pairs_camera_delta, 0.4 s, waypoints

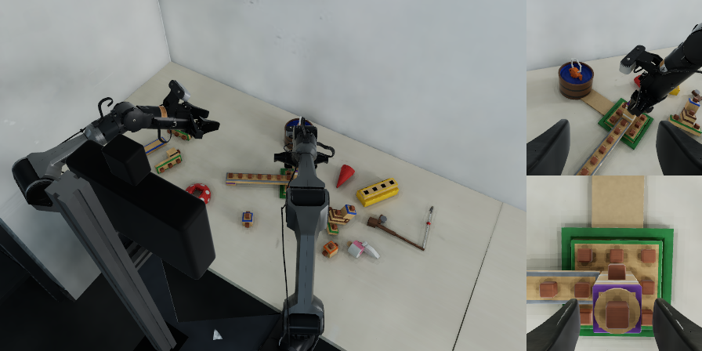R 115 -26 1377, 1 38 93, 100 4 -3, 49. L -145 -150 1165, 79 -4 61, 51 58 -63, 57. Camera 1176, -1 -61 -79

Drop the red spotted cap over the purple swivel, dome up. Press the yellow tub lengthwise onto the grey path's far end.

R: position x=+15 y=-20 z=-44 rotation rx=+1.2 ry=+5.1 rz=+3.5 grip=+29 | L: position x=+41 y=+55 z=+1 rotation rx=-8.2 ry=+9.1 rz=+0.4 grip=+41
